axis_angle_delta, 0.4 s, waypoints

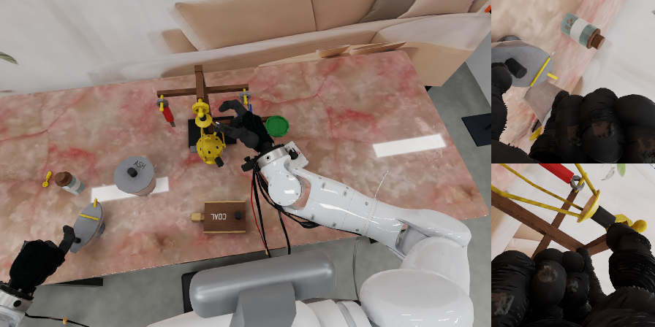R 497 -36 277, 32 91 25, -95 32 3, 35, tips 7 -122 201, 6 -171 200, 8 -122 130, 21 -121 123, 31 -118 111. L 288 446 123, 50 -2 -87, 77 -45 45, 58, tips -24 107 193, -20 182 197, -1 122 125, 9 123 120, 18 125 100. Camera 78 -32 914, 40 -7 -91, -17 -99 0

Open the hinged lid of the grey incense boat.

right position: 0.0 0.0 0.0; rotation: -0.25 0.44 -0.86 0.8; gripper: 3.7; thumb: 0.0 0.0 0.0; index: 0.0 0.0 0.0; little: 0.0 0.0 0.0
left position: 0.0 0.1 -4.6; gripper: 6.0; thumb: 0.0 0.0 0.0; index: 0.0 0.0 0.0; ring: 0.0 0.0 0.0; little: 0.0 0.0 0.0
